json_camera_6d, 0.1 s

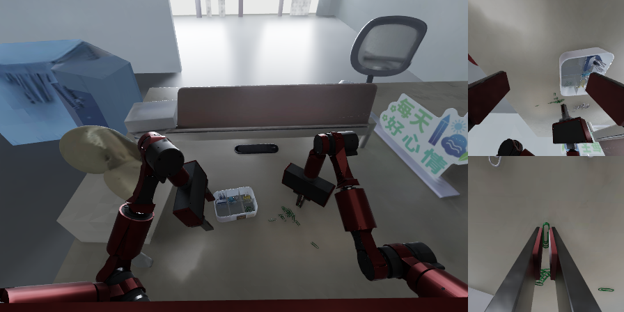R 245 172 823, 1 71 70, 77 44 -46, 7. L -74 168 668, 35 66 66, -2 -70 71, 92. Base. Head 0 45. Camera 717, -1 -71 -70
{"right": {"position": [0.245, 0.172, 0.823], "rotation": [0.638, -0.542, 0.547, 0.770, 0.444, -0.459], "gripper": 0.007}, "left": {"position": [-0.074, 0.168, 0.668], "rotation": [-0.937, 0.258, 0.235, -0.015, -0.703, 0.711], "gripper": 0.092}, "base": [0.000, 0.000, 0.000], "head": [0.000, 0.779]}

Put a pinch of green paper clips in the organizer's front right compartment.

{"right": {"position": [0.245, 0.167, 0.817], "rotation": [0.638, -0.542, 0.547, 0.770, 0.443, -0.459], "gripper": 0.002}, "left": {"position": [-0.075, 0.168, 0.668], "rotation": [-0.937, 0.259, 0.235, -0.016, -0.703, 0.711], "gripper": 0.091}, "base": [0.000, 0.000, 0.001], "head": [0.000, 0.777]}
